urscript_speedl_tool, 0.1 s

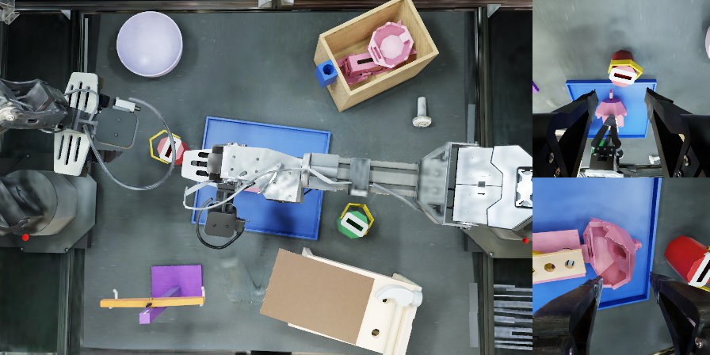R -104 764 70, -20 98 4, -97 -20 13, 44. L -271 671 115, 26 96 -4, 15 0 99, 46. Camera 853, -3 100 7, 100 3 0

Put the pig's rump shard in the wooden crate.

speedl(in_tool([0.002, 0.002, -0.004, 0.00, 0.00, 0.00]), a=5) # right
rq_move(65) # right
speedl(in_tool([0.000, 0.000, 0.000, 0.00, 0.00, 0.00]), a=5) # left
rq_move(63) # left
